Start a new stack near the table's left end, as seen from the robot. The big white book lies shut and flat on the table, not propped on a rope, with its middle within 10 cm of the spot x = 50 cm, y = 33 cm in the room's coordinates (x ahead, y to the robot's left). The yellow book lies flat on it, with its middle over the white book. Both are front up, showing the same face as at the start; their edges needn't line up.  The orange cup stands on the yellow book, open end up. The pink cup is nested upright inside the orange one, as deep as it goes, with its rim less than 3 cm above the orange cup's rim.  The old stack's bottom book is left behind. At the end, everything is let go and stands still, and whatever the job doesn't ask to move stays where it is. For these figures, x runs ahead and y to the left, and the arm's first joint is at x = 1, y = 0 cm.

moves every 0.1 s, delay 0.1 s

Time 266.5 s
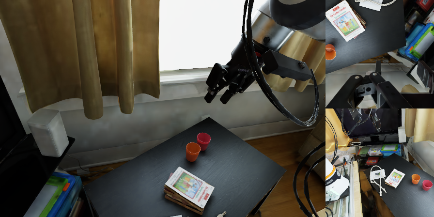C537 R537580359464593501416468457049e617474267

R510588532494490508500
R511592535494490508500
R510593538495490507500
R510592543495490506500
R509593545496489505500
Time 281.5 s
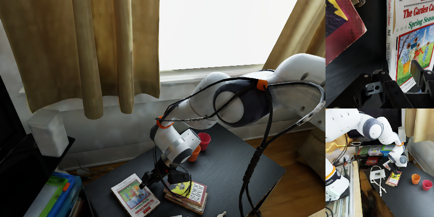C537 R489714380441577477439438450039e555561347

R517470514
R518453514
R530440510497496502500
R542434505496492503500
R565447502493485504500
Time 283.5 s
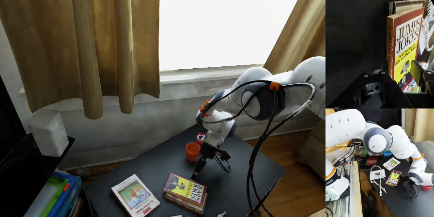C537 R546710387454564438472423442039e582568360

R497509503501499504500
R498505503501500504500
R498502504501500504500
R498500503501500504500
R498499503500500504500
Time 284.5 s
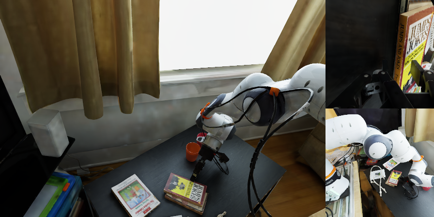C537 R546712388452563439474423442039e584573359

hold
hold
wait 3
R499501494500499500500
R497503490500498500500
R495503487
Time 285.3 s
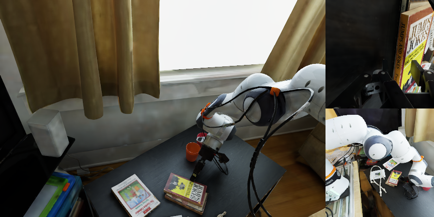C537 R545713388452562439476423441039e584573359

R495503485
R496502485
R497501487
R499501490
R501501492
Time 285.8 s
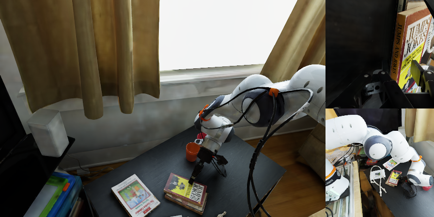C537 R543713384452561437478422442039e583573359

R501501494
R501501494502501498500
R501501495502501498500
R501501495502501497500
R501501495
R502501495
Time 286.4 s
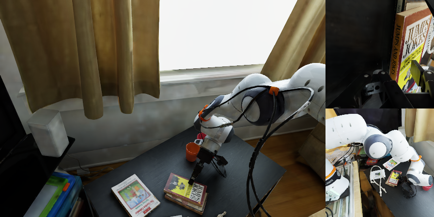C537 R543713384453563438477423440039e582572359

R502500495
R502500497
hold
hold
R499500502
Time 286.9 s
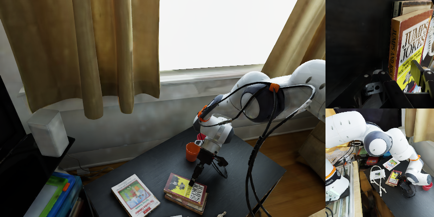C537 R544713382454564438475424440039e581570359

R499500502
R499500502
hold
hold
hold
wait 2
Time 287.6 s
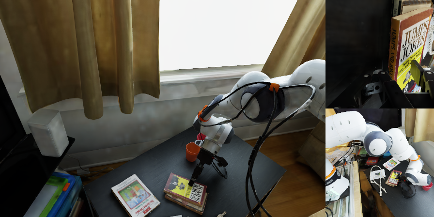C537 R543713382453563438475424440039e581569359

R501500501500499501461
R501500501499499501461
R500500501499500501464
R500501501499500500470
R500502501500500500471
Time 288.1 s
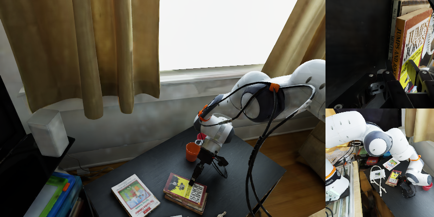C537 R543713383453563438476423441029e582570360

R500503501500500500472
R500503501
R500503501
R500503501
R500503501
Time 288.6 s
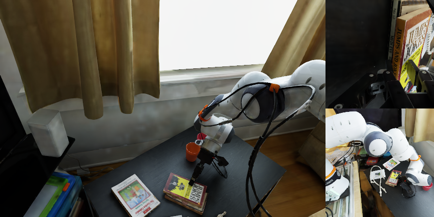C537 R543713383453562438476423441028e582570360

R500494500
R500485499
R498473495
R496460491
R495449486
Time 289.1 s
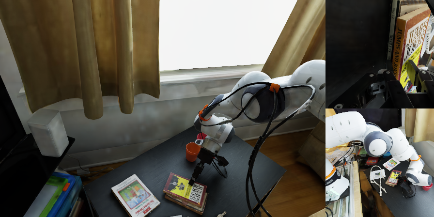C537 R543711383452562438476423441026e581567360

R493442480501499499475
R492433480501500499478
R492425482501501499481
R467437481501509500484
R443452479501517500486
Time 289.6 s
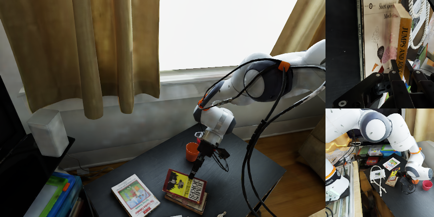C537 R539694382452563439475423441015e578552360

R425467474500522499486
R418478469498523498486
R422483470498522497490
R427484474498522497490
R436483479498520498490
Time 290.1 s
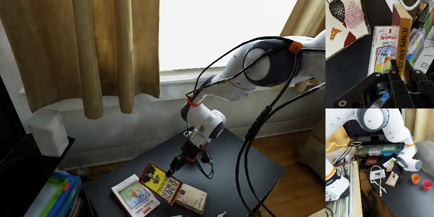C537 R508691378436563456461423449015e572543357

R443482482498519498490
R458491485498515498490
R470501487498511498490
R485512489498506498490
R494522491498504498490
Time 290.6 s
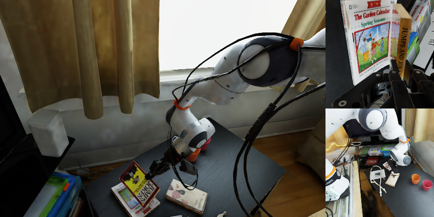C537 R491691374429563467452423457015e567545355

R497524495
R497523497
R495516497
R495510498
R494502498
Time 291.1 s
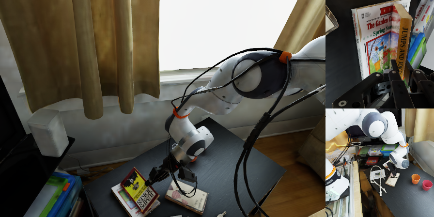C537 R492700373429563468450423460015e566552355

R495500498
R496500497
R497500497
R497500496
R497500496
R497500496
R497500496
R498500497
R499500497
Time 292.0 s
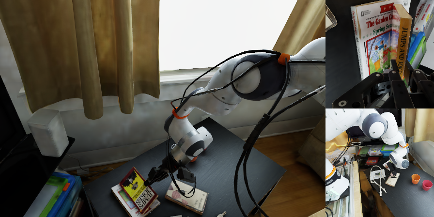C537 R491700373429563468450423459015e566553355

R500500497
R501500498
R502500498
R502500498
R502500498
R502500498
R502500498
R502500498
R502500498
R501508497500499500514
R500517496500499500510
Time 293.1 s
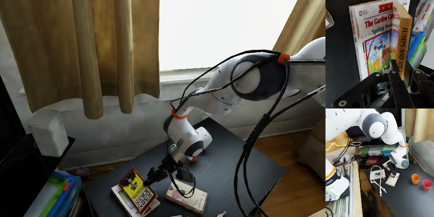C537 R490700373429563468450423460015e566554355

R498524495500499500510
R496528496
R495522501500500502509
R495516505500500502509
R496507508501500503506
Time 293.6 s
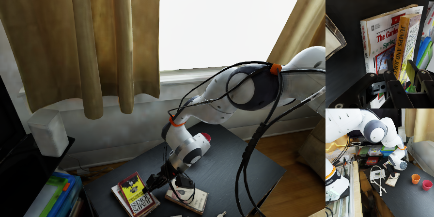C537 R490710369431565467448424460034e564559354

R496501509
R496497509
R497496509
R497496507
R498496507
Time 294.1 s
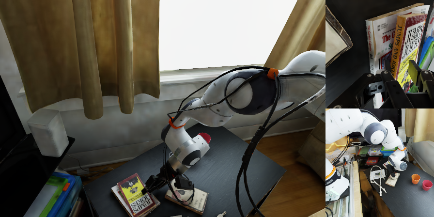C537 R490711370431564468449425459033e564562353

R498496505
R499497503
R500497501
R501497500
R501497499
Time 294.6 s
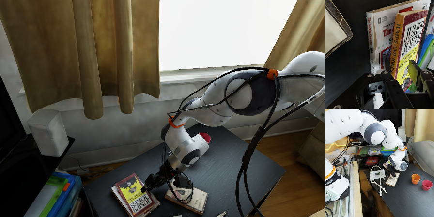C537 R489710372430564469449424459033e564562353

R502498499
R502499499
hold
R501500498
hold
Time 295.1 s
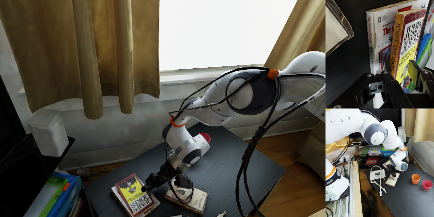C537 R489710372429563468451423459033e565562354

hold
hold
hold
hold
R505499503
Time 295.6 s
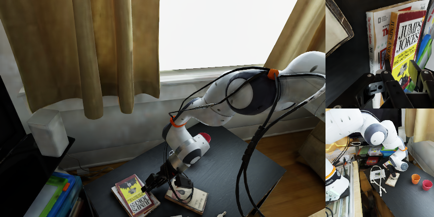C537 R489710372429563468451423459033e566562354

R509499507
R514495511
R518491515
R519475516
R519459516
R523443519500502496500
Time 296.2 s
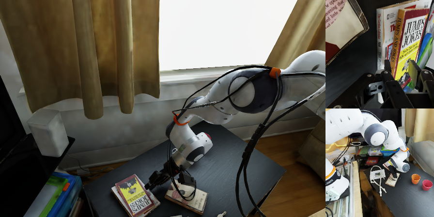C537 R494708377428562469451423458033e568559355

R528432521501503493500
R543443532502507487540
R557458543504511481540
R568473550505514477540
R572482553506516475540
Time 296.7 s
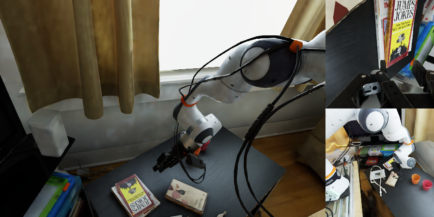C537 R507692392434572478439432460053e571543357

R571486554507516475535
R569487556507516475526
R566487557507516475518
R564486558507517475509
R562486559508517475500
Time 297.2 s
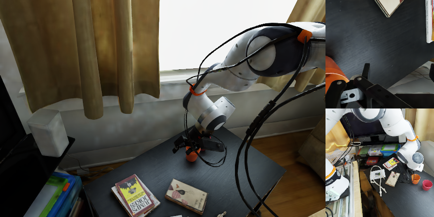C537 R534690414455589495416456469089e571535356

R559486560509517476500
R554487559509516477500
R550489558509515479500
R544492554508514481500
R540496551508513483500
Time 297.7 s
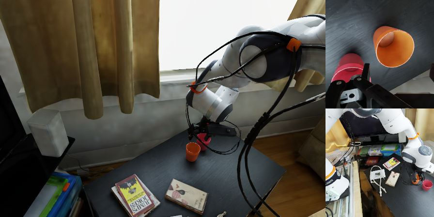C537 R557685432481598507403482482089e566536353

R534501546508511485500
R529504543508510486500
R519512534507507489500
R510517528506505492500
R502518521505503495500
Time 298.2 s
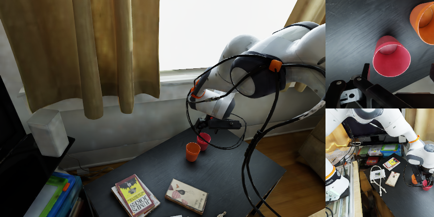C537 R569687443496599512400497492089e563542353

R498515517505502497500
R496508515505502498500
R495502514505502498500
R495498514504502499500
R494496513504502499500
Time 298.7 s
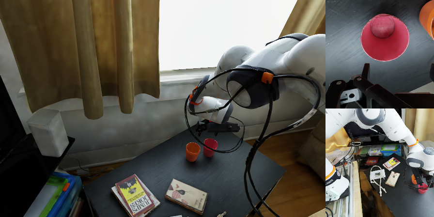C537 R570692444498599513400499492089e563548353

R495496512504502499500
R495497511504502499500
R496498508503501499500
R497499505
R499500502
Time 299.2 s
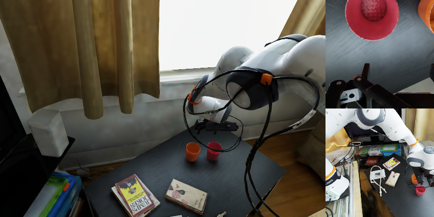C537 R569691447499599516400500494089e563549353

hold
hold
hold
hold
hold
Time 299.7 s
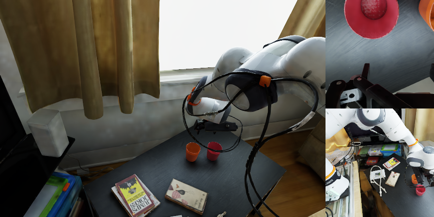C537 R569691447499599517400501494089e562549353

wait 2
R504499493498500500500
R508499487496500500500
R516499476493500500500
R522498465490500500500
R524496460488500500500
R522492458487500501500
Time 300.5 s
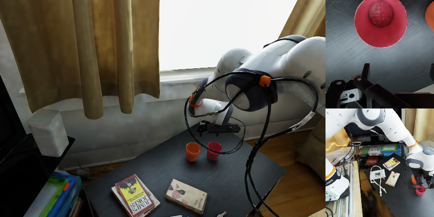C537 R575694442502599512400503494089e562549353

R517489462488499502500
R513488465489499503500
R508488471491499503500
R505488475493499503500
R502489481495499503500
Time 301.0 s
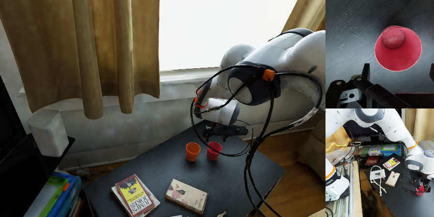C537 R581693434503600503400503495089e563545353

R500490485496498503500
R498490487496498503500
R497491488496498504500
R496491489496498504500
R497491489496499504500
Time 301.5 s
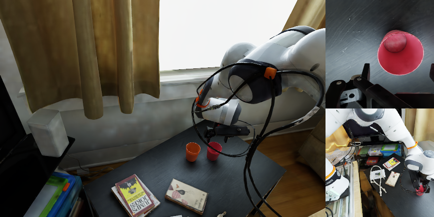C537 R581693432503600502400503494089e563543353

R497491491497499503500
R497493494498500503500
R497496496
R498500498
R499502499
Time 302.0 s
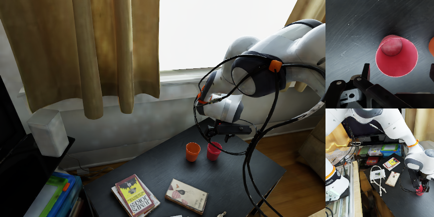C537 R580690430500600499400500494089e564540353

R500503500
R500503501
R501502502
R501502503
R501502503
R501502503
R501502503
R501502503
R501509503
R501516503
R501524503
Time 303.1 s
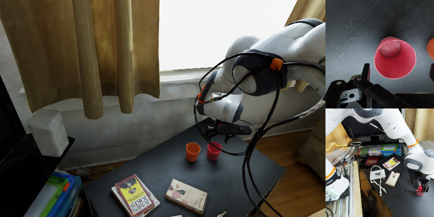C537 R580691429499600498400499494089e565541353

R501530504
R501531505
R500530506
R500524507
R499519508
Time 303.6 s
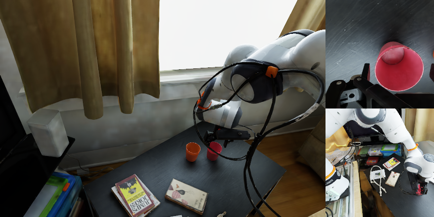C537 R581699428500600497400500493089e566546355

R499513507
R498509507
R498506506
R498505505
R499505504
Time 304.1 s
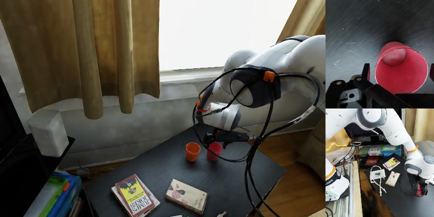C537 R581701429500600498400499493089e566550355

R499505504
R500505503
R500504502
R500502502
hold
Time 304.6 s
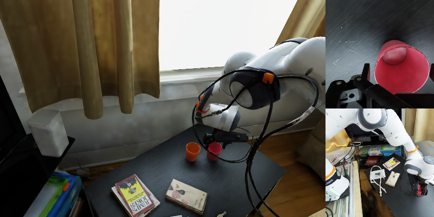C537 R581703430500600499400500494089e566551355

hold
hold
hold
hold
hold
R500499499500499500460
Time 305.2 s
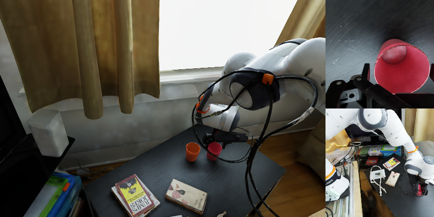C537 R580703430500600499400500494089e566551355

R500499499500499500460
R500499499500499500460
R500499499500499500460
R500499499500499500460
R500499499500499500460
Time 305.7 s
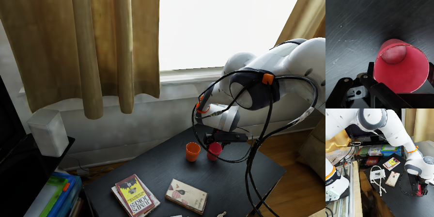C537 R580703430500600499400500494077e566551355

hold
hold
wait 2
R500490498
R500481498
R500462498
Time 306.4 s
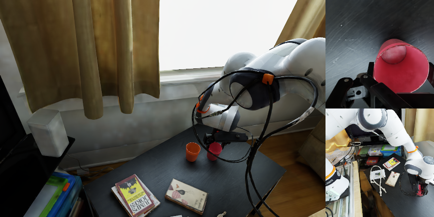C537 R581702431500600500400500493077e566549355

R500444497
R495427495499499500490
R491415491499497499490
R471429484497489500490
R453447478496482500490
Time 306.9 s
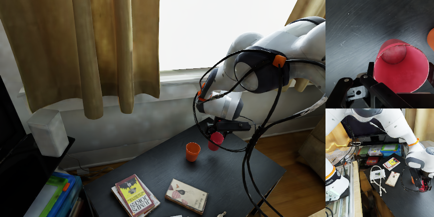C537 R578682434500600503401501488077e564536352

R444468476496479500490
R444483477497478499490
R451492480497479499490
R458496484497481499490
R471501489498486500490
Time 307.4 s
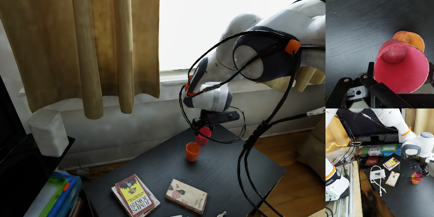C537 R557675428501600501408501461077e558528346

R479506494498490500490
R489509498499495500490
R495510502
R499509504
R500508505
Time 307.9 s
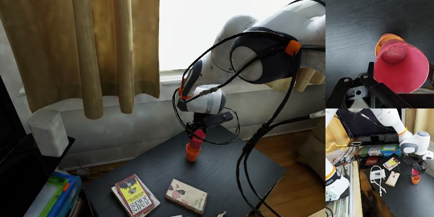C537 R551676426500600500411500454077e557528345

R500506506
R499505506
R499504506
R500502504
R501501502
